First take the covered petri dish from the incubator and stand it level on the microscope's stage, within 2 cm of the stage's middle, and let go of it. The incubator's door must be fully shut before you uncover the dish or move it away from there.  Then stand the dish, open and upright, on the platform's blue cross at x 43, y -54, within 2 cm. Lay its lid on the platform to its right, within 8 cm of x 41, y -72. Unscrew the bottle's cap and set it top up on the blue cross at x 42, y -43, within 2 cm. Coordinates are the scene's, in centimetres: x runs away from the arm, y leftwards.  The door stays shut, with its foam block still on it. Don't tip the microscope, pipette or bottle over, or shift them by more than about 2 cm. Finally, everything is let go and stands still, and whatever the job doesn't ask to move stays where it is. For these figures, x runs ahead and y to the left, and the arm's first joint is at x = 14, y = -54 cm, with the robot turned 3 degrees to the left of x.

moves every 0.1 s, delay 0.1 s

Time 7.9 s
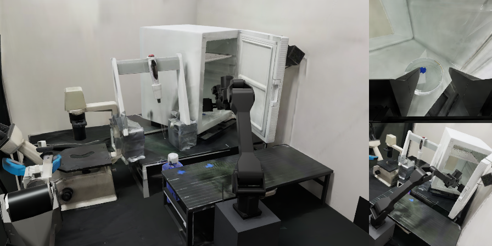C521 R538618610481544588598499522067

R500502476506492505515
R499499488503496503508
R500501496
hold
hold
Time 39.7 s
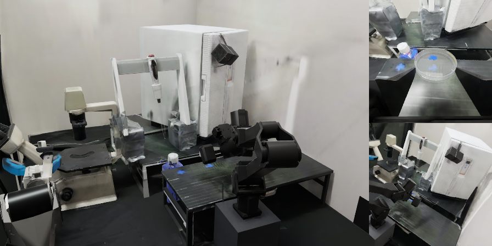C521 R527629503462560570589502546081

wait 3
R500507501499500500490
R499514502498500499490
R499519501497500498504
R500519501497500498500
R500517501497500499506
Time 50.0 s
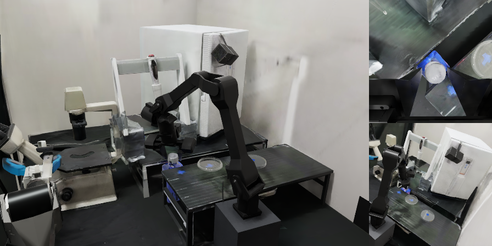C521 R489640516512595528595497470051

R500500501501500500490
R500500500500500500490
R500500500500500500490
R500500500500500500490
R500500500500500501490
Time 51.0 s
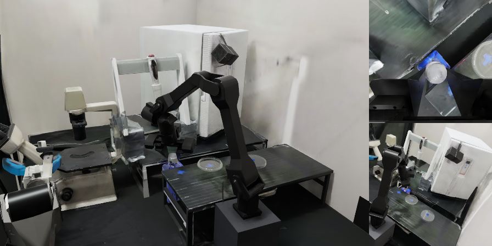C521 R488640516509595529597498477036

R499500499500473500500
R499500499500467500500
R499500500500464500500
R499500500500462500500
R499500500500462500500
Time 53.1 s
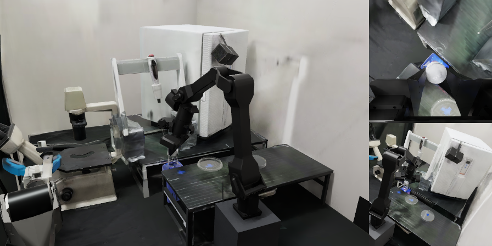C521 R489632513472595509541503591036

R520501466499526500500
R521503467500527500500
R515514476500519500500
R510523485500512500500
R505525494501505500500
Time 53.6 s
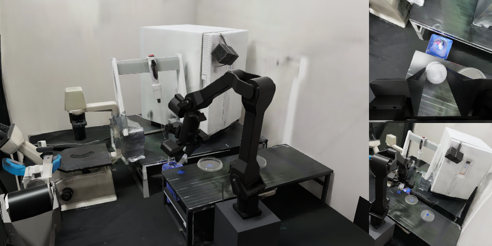C521 R498636499479596520573501569036

R501522498
R500516500
R500510500
R500505500
hold
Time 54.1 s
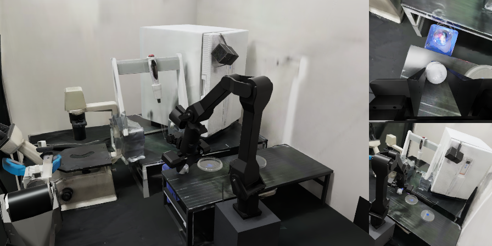C521 R498643498479596521574501567036

hold
hold
R500500500500500500525
R500500500499500500525
R500500500500500500516
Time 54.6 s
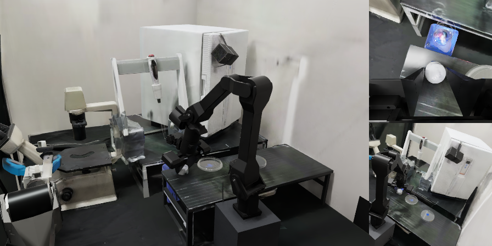C521 R498643498480596521574501567064

hold
hold
hold
hold
R499488500
R500477500
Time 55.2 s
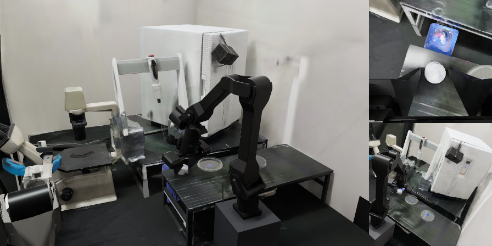C521 R498642498479596521574501567059

R507462500501507501510
R515456498502515502510
R524455497503524502521
R528458496504528502516
R524468496503523502508
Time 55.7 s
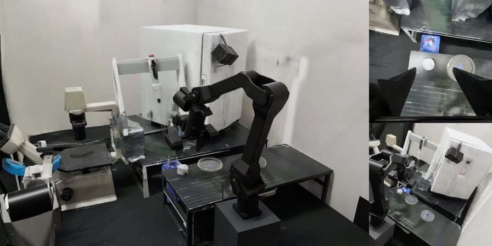C521 R504623498484594529587500549083

R517476498502517501500
R508489499501508501500
R503496500
hold
hold
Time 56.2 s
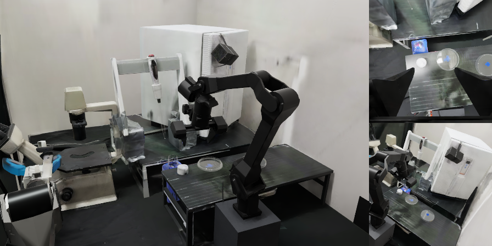C521 R510615498489593535595500530086

hold
hold
hold
hold
hold
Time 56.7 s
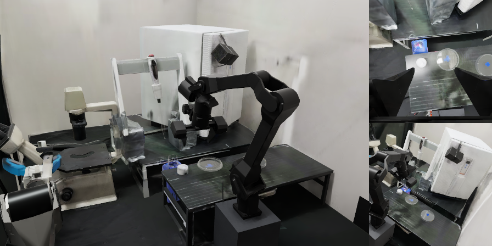C521 R510615498489593535595500530086

hold
hold
hold
hold
hold
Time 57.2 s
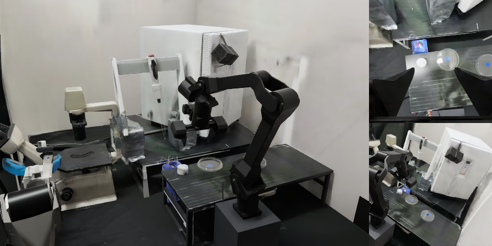C521 R510615498489593535595500530086

hold
hold
hold
hold
hold
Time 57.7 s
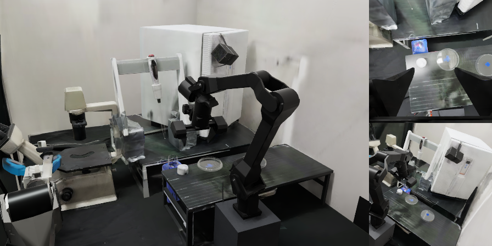C521 R510615498489593535595500530086

done
